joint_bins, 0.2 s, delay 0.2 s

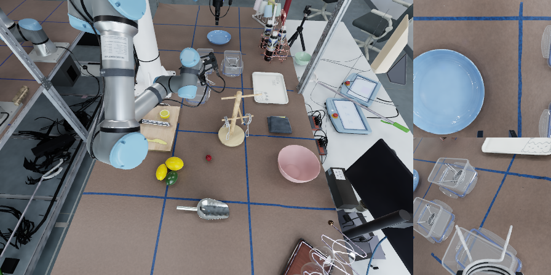R joints 34 -89 124 -44 115 61, 334 -205 248, 13 60 -79, 37 -77 -52, 59. L joints -54 -88 -123 -91 -125 -47, 400 472 203, 0 0 -100, -1 -100 0, 31. Camera 396 -1134 1002, -2 57 -82, 100 5 1

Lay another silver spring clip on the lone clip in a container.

119 155 113 114 121 100 127 128 128 128 128 128 128 91
